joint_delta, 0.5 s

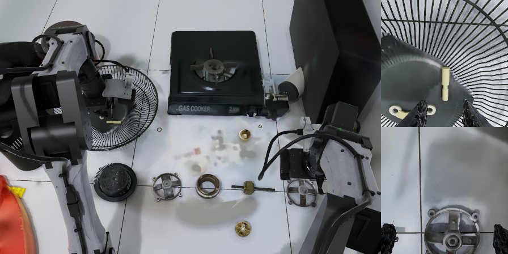R joints -15 81 50 -41 -5 -18, 287 -239 67, 31 1 -95, 6 -100 1, 86. L joints 16 124 104 -71 10 99, 402 265 66, 2 -17 -99, -99 -10 0, 32. Camera -96 -17 779, 55 7 -83, 12 -99 0

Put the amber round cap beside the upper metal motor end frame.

R644564604463522592484 L500500500500500500499
